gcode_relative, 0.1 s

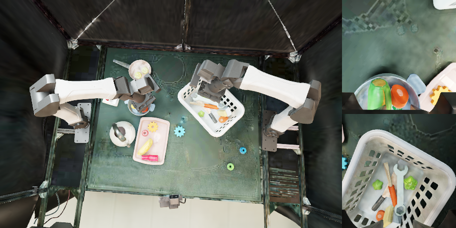R 125 -168 156, 7 19 -98, 95 -31 0, 50. L 83 172 58, 7 -30 -95, -79 -60 13, 41. Camera -155 15 1030, 21 1 -98, 4 -100 0

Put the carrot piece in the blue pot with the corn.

T1 G91 G1 X0.0 Y0.0 Z0.0 A0.0 B0.0 C0.0 S49.9
T2 G91 G1 X-0.5 Y1.0 Z11.4 A-0.2 B-0.2 C0.0 S47.6
